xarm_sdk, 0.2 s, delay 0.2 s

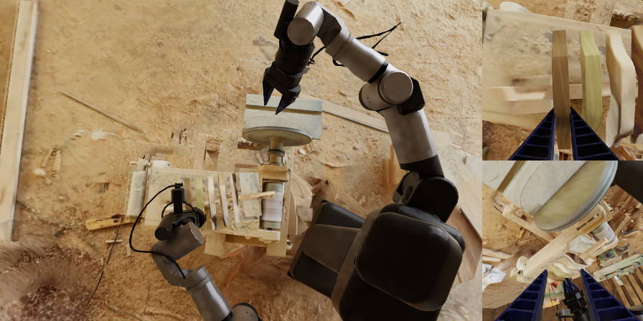R 460 -288 196, -3 48 -88, -94 29 19, 46. L 553 117 61, 20 -30 -93, -83 -56 0, 20. Camera 397 48 1172, 7 -15 -99, -89 -46 0
right.set_servo_cartesian([459.8, -287.8, 196.1, 167.5, 26.0, -113.0])
right.set_gripper_position(376)
left.set_servo_cartesian([552.6, 117.3, 61.0, 179.7, -21.3, -55.6])
left.set_gripper_position(164)

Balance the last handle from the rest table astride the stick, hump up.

left.set_servo_cartesian([552.6, 117.9, 58.4, 179.8, -21.3, -55.6])
left.set_gripper_position(0)
